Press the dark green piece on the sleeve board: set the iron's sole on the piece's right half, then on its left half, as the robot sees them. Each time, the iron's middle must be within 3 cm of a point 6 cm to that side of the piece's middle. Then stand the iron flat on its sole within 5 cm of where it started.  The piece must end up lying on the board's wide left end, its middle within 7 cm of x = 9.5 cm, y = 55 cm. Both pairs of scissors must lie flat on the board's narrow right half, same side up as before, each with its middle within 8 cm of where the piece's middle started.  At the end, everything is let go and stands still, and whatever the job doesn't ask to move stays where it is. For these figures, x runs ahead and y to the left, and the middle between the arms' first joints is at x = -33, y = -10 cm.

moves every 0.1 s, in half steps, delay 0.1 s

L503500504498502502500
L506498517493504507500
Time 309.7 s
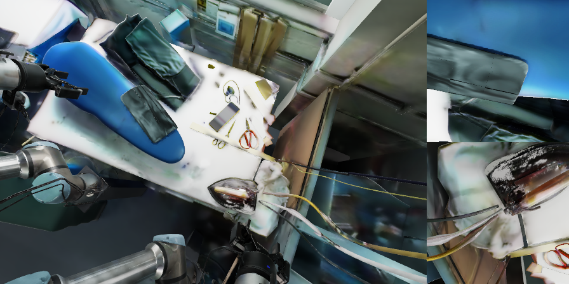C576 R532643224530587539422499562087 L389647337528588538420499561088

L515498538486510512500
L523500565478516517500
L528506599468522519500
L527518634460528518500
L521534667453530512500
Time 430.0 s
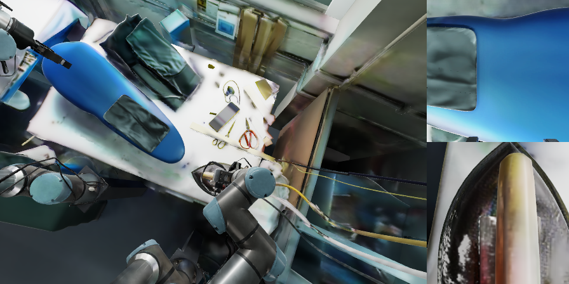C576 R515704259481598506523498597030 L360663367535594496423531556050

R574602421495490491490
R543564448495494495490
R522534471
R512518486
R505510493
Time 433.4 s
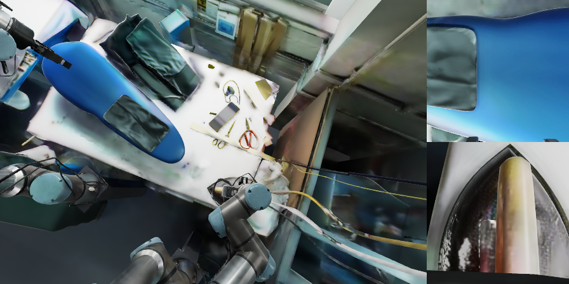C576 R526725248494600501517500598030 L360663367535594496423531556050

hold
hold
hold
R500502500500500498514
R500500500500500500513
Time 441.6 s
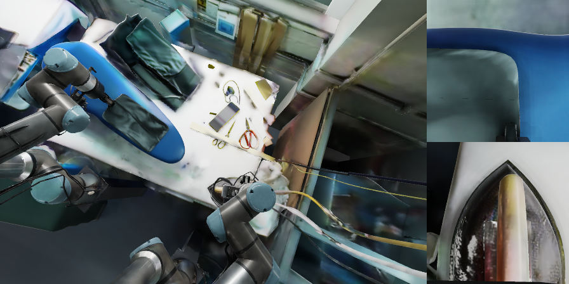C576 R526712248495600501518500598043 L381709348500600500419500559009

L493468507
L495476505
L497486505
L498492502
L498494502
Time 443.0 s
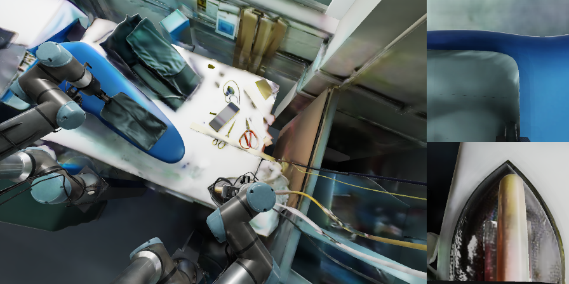C576 R526712248495600501518500598043 L380704349500600500419500559009

L425482646500502500491
L382482696
L334488733498504500491
L356494687
L317504697
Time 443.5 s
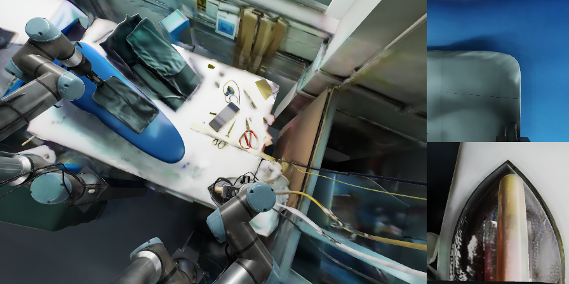C576 R526712248495600501518500598043 L368701372500600500420500560009

L280514694500504500491
L317516650
L284524649
L274532632
L318526598
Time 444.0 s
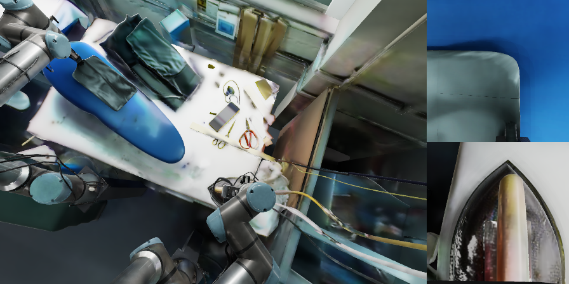C576 R526712248495600501518500598043 L340703398500600500421500561009

L324528583498502500491
L361524558
L402520538
L439514523
L465510513
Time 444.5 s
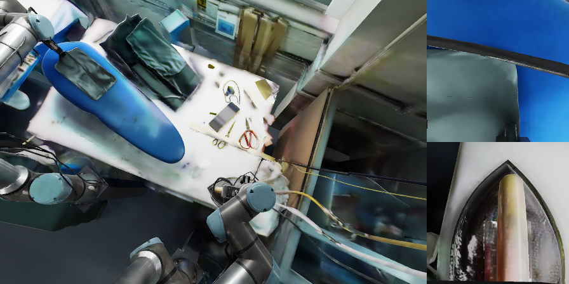C576 R526712248495600501518500598043 L315706410500600500421500562009

L483506506
L492506503
L496504501
hold
hold
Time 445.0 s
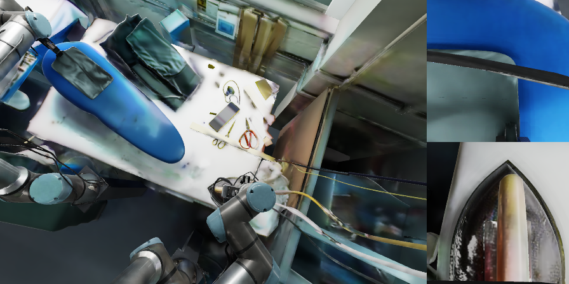C576 R526712248495600501518500598043 L312707412500600500421500562009

hold
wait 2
L502500500500500500540
L502500500500500500540
L502498500500500500540
L502498500500500500540
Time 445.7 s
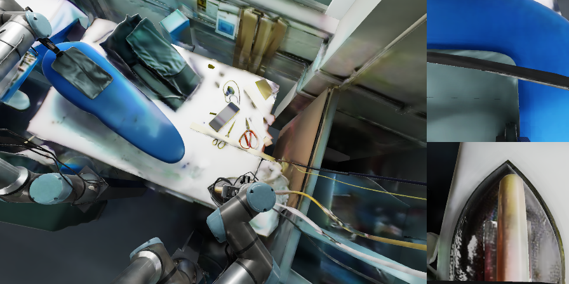C576 R526712248495600501518500598043 L312707412500600500421500562013

L502486500500500500534
L500474500500500500518
L500470500
L500460502
L500456502
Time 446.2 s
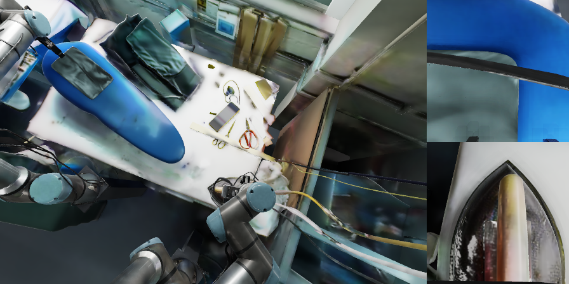C576 R526712248495600501518500598043 L312705411500600499421501562050

L500452502
L500450502
L500448500
L498448500
L498460500
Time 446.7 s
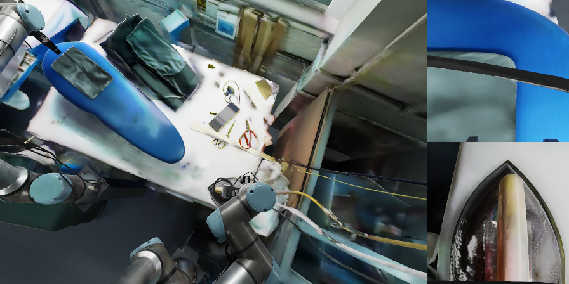C576 R526712248495600501518500598043 L312699411500600499421501562050

L498472500
L498482502
L498490502
L498494502
hold
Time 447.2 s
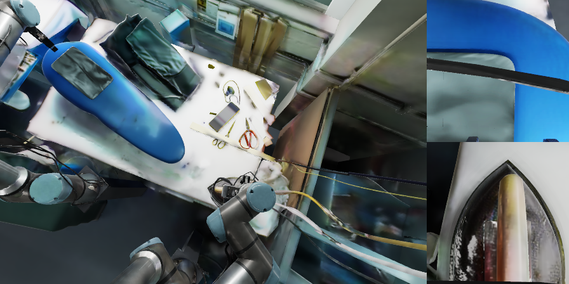C576 R526712248495600501518500598043 L312695411500600499421500562050

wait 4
R503500504500498500500
R506502511502492500500
R514502526504482499500
R522504543508470497500
R529504563510456497500
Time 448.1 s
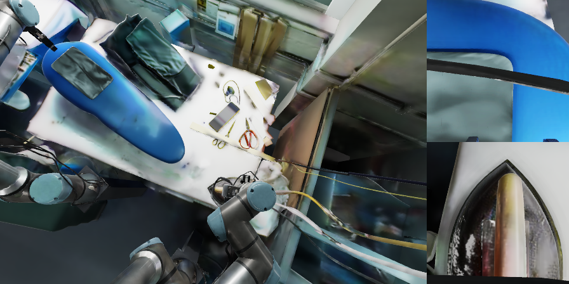C576 R526712249495600502515499599043 L312694412500600500421500562050

R535508580513444494500
R541510595515434494500
R546514611519424491500
R547516625521414489500
R549520637522408487500
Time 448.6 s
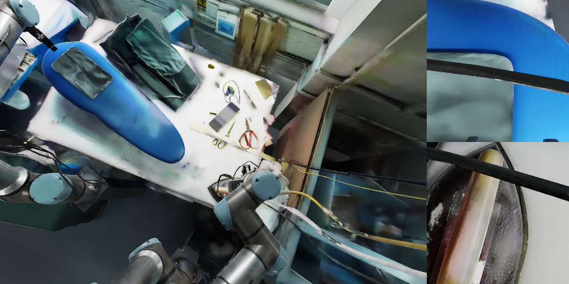C576 R532713261496600507486492599043 L312694412500600500421500562050

R548524645524402485500
R545530653524398483500
R542534658524394481500
R536538661523392479500
R532540659525394476500
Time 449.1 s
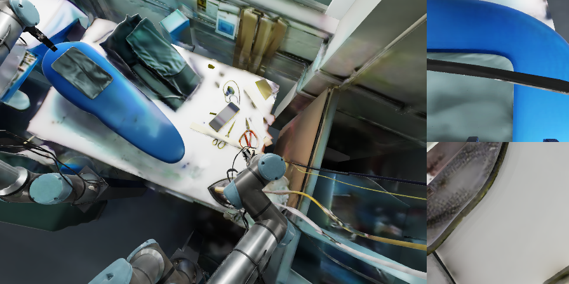C576 R539717282497598518439484578043 L312695412500600499421500562050

R526544656525396474500
R521544651525400474500
R514546643522404473500
R510544634520410473500
R505544622519418475500
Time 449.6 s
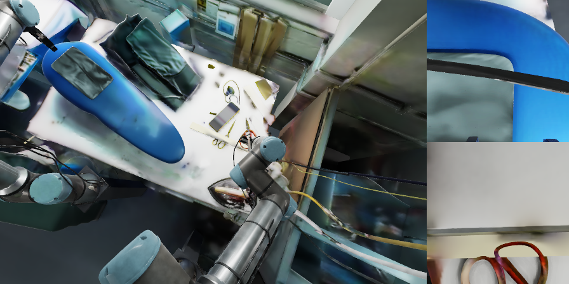C576 R543723305497596529407487534043 L312695412500600499421500562050

R503540607517428477500
R498536591515438480500
R498530573512450484500
R497522553508464487500
R499514535505478491500
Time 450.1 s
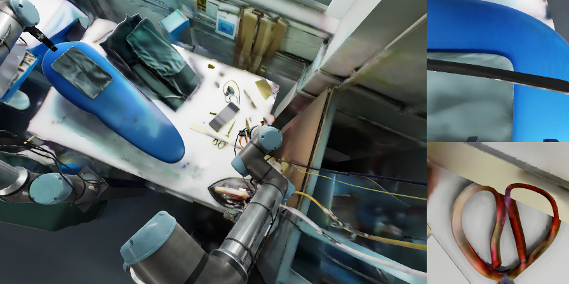C576 R543729321496593536400497498043 L312695412500600499421500562050

R499508520503486495500
R499504510502492498500
R501502506
R501502504
hold
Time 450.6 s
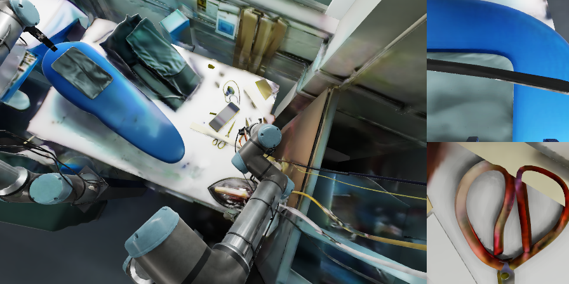C576 R543730324496593537400500490043 L312695412500600499421500562050

hold
hold
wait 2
R501506492494502499500
R502512484488502498500
R502520473479502497500
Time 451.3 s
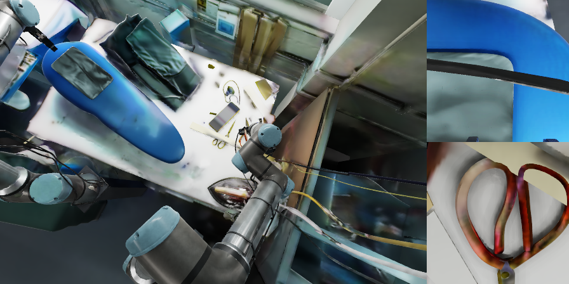C576 R543730324496593537401500489043 L312695412500600500421500562050

R502526467473502498500
R503528461469502498500
R502522469473502498500
R502522467473502498500
R502522469473502498500
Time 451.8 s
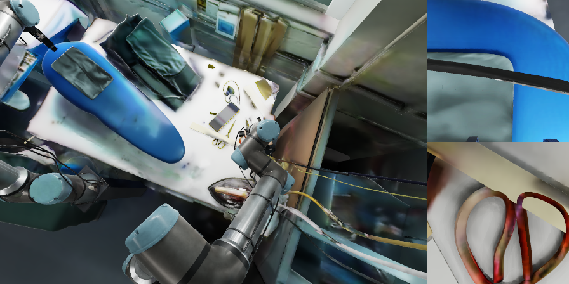C576 R543734320497597525401500490043 L312695412500600500421500562050

R502524469473502498500
R502524469475502497500
R502520473480502499500
R501520478482502498500
R501520480484500498500
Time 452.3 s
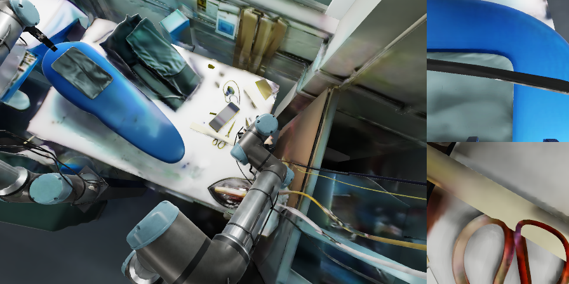C576 R543737315499599512401500490043 L312695412500600500421500562050

R502520482486500498500
R502518484486500498500
R502518486488502498500
R500516488488502500500
R500516488490502499500
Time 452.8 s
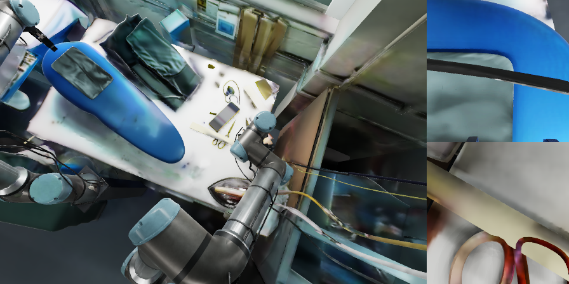C576 R544740313500600504401500490043 L312695412500600500421500562050

R501512490492502499500
R501512492494502499500
R501512496
R499512496
R500510498
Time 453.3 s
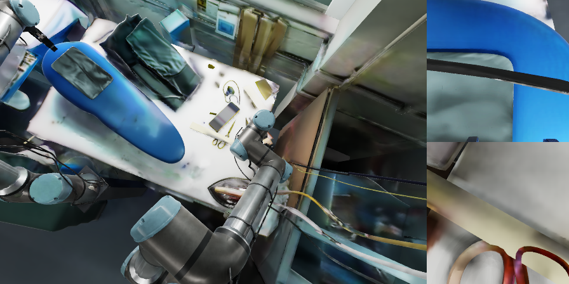C576 R544742311500600500401500490043 L312695412500600500421500562050

R500510498
R500510498
R500510498
R500510498
R500510498
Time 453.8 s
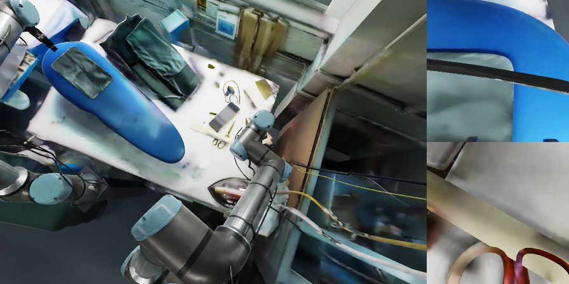C576 R544743311500600500401500490043 L312695412500600500421500562050

R500510498
R500510498
R500510498
R500510498
R500510498
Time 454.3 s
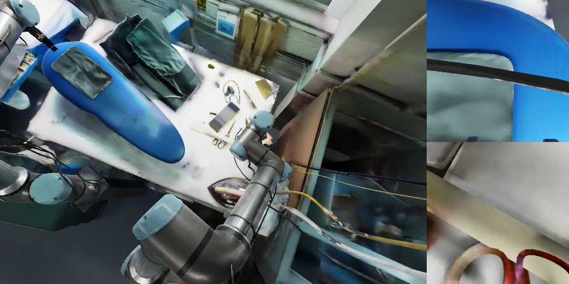C576 R544744311500600500401500490043 L312695412500600500421500562050

R500508498
R500506498
R500504498
hold
hold
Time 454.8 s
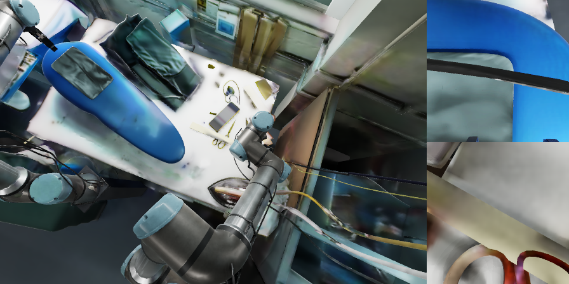C576 R544745311500600500400500490043 L312695412500600500421500562050

hold
hold
hold
R500500498500500500460
R500500498500500500460
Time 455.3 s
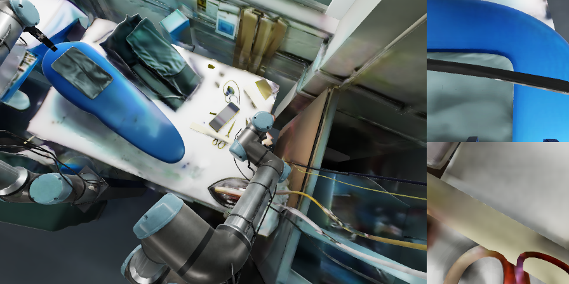C576 R544746311500600500400500491044 L312695412500600500421500562050

R500500498500500500460
R500498500
R500496498498500500470
R497492496498498500470
R498492498500498500470
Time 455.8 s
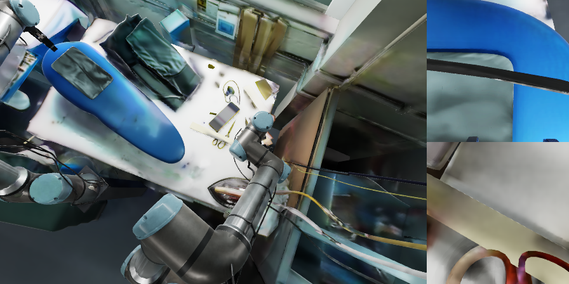C576 R543745311500600500400500491030 L312695412500600500421500562050

R498492500
R500492500
R500492502
R500494502
R500494502
R500496502
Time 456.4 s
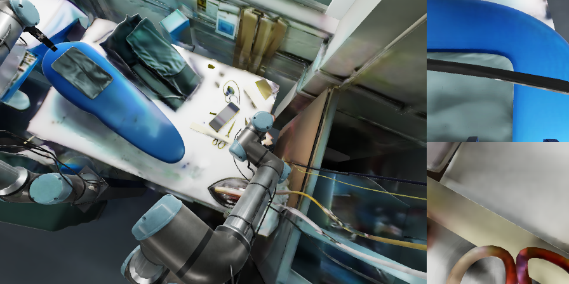C576 R543745311500600500400500491030 L312695412500600500421500562050

hold
hold
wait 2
R473452506500506500490
R407348515500516500490
R338246510500526500490
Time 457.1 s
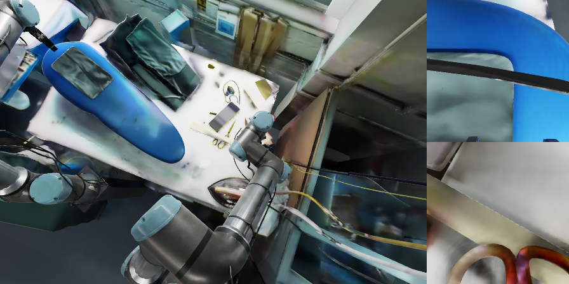C576 R542742311500600500400500490030 L312695412500600499421500562050

R352266508500524500490
R383322502500520500490
R396348490500518500490
R430400491498512500490
R451432493500508500490
